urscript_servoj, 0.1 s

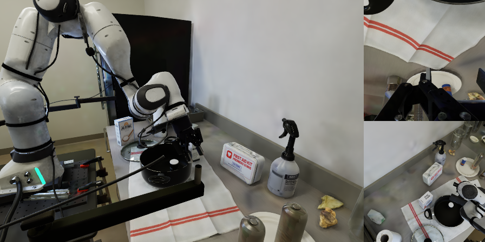R joints 24 25 -48 -131 -26 171 75, 555 -266 179, 22 -45 -86, 92 39 3, 62. Camera 258 -797 564, 38 85 -36, 91 -41 0
servoj([0.4166, 0.4374, -0.8325, -2.2945, -0.4610, 2.9790, 1.3146])
rq_move(78)

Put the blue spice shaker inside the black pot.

servoj([0.2683, 0.5663, -0.7558, -2.1603, -0.4549, 3.0657, 1.2273])
